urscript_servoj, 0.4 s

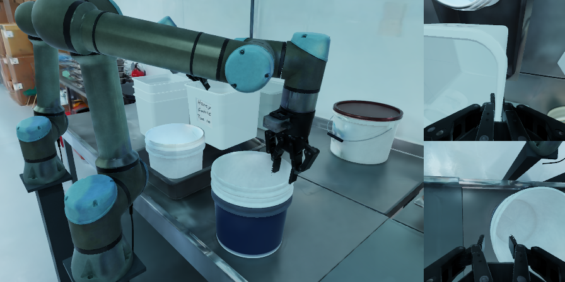R joints 38 -94 104 -97 -87 -52, 384 -561 256, 0 10 -99, 0 100 10, 48. L joints 56 -82 98 -139 -82 -34, 648 78 324, 53 -18 -83, 0 98 -22, 10. Camera -170 -956 611, 59 71 -38, 77 -64 0
servoj([0.6563, -1.6359, 1.8162, -1.6854, -1.5157, -0.9047]) # right
rq_move(117) # right
servoj([0.9779, -1.4299, 1.7019, -2.4341, -1.4337, -0.5975]) # left
rq_move(226) # left

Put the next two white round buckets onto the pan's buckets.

servoj([0.6564, -1.6270, 1.8549, -1.7342, -1.5169, -0.9053]) # right
rq_move(114) # right
servoj([0.9826, -1.4159, 1.7047, -2.4259, -1.4628, -0.6028]) # left
rq_move(254) # left
